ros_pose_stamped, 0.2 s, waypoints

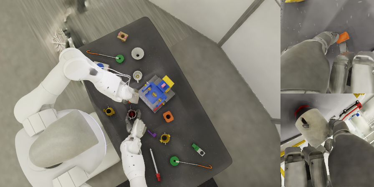R 365 -5 58, 1 72 -70, -100 2 0, 53, tips -53 -67 198, -51 -131 198, -23 -77 97, -4 -81 91, 15 -88 82. L 390 76 41, -32 9 -94, 91 -26 -34, 11, tips -40 87 193, -40 107 193, -21 75 100, -1 76 94, 18 83 84. Camera 385 -87 1322, 8 14 -99, 87 -50 0
right_pose: {position: {x: 0.3654, y: -0.0045, z: 0.0582}, orientation: {x: -0.645, y: 0.659, z: 0.272, w: 0.276}}
right_gripper: {position: 0.0529}
right_thumb: {thumb_x: -0.0531, thumb_y: -0.0665, thumb_z: 0.1985}
right_index: {index_x: -0.0512, index_y: -0.1305, index_z: 0.1977}
right_middle: {middle_x: -0.0231, middle_y: -0.0774, middle_z: 0.0967}
right_ring: {ring_x: -0.0036, ring_y: -0.0805, ring_z: 0.0908}
right_little: {little_x: 0.0155, little_y: -0.0877, little_z: 0.0820}
left_pose: {position: {x: 0.3905, y: 0.0762, z: 0.0406}, orientation: {x: -0.786, y: -0.594, z: 0.103, w: 0.137}}
left_gripper: {position: 0.0110}
left_thumb: {thumb_x: -0.0397, thumb_y: 0.0874, thumb_z: 0.1930}
left_index: {index_x: -0.0396, index_y: 0.1066, index_z: 0.1926}
left_middle: {middle_x: -0.0206, middle_y: 0.0754, middle_z: 0.1005}
left_ring: {ring_x: -0.0010, ring_y: 0.0761, ring_z: 0.0942}
left_little: {little_x: 0.0182, little_y: 0.0828, little_z: 0.0845}

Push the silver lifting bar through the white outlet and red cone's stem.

right_pose: {position: {x: 0.3653, y: -0.0043, z: 0.0581}, orientation: {x: -0.645, y: 0.658, z: 0.272, w: 0.276}}
right_gripper: {position: 0.0095}
right_thumb: {thumb_x: -0.0530, thumb_y: -0.0664, thumb_z: 0.1985}
right_index: {index_x: -0.0513, index_y: -0.1307, index_z: 0.1977}
left_pose: {position: {x: 0.3886, y: 0.0693, z: 0.0406}, orientation: {x: -0.789, y: -0.589, z: 0.109, w: 0.138}}
left_gripper: {position: 0.0000}
